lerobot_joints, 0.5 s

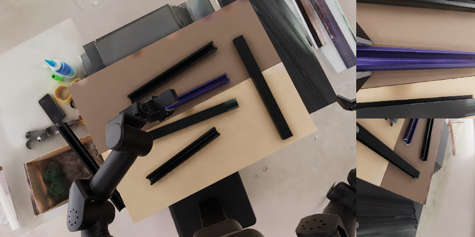R joints 6 -39 -52 -117 11 57 96, 360 -534 217, 71 41 -58, 50 -87 0, 107. L joints -56 25 -62 -93 8 58 -59, 499 3 39, 5 -50 -86, -100 -10 0, 37. Camera 396 -24 919, 5 1 -100, -35 -94 -3
{"right_j1.pos": 6.1, "right_j2.pos": -38.8, "right_j3.pos": -51.8, "right_j4.pos": -116.6, "right_j5.pos": 10.6, "right_j6.pos": 56.7, "right_j7.pos": 96.1, "right_grip.pos": 100, "left_j1.pos": -55.7, "left_j2.pos": 24.5, "left_j3.pos": -62.0, "left_j4.pos": -93.2, "left_j5.pos": 7.6, "left_j6.pos": 58.0, "left_j7.pos": -59.1, "left_grip.pos": 34}

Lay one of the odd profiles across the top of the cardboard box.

{"right_j1.pos": 6.1, "right_j2.pos": -38.8, "right_j3.pos": -51.8, "right_j4.pos": -116.6, "right_j5.pos": 10.6, "right_j6.pos": 56.7, "right_j7.pos": 96.1, "right_grip.pos": 100, "left_j1.pos": -58.2, "left_j2.pos": 25.0, "left_j3.pos": -61.5, "left_j4.pos": -95.7, "left_j5.pos": 8.3, "left_j6.pos": 61.4, "left_j7.pos": -61.1, "left_grip.pos": 0}
